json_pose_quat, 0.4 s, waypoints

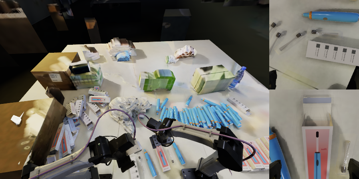R 165 -94 101, 0 2 -100, 20 -98 -2, 73. L 87 99 199, 15 -36 -92, -93 -36 -1, 86. Camera -98 61 882, 70 -2 -71, -5 -100 -2
{"right": {"position": [0.165, -0.094, 0.101], "rotation": [0.009, -0.995, -0.099, -0.001], "gripper": 0.073}, "left": {"position": [0.087, 0.099, 0.199], "rotation": [0.109, 0.808, -0.554, 0.170], "gripper": 0.086}}

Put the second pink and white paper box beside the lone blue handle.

{"right": {"position": [0.160, -0.100, 0.164], "rotation": [0.004, -0.995, -0.094, -0.035], "gripper": 0.074}}
